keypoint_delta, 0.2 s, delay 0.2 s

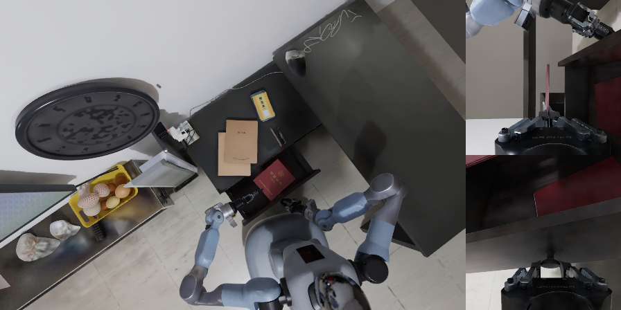R 283 1617 -85, -60 75 27, 74 39 55, 30. L 145 1460 -18, 85 9 51, -7 100 -5, 3. Camera 1518, -1 99 12, 100 1 0

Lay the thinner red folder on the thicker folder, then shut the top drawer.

R500500500522512516478488484 L537546515482547502488558506
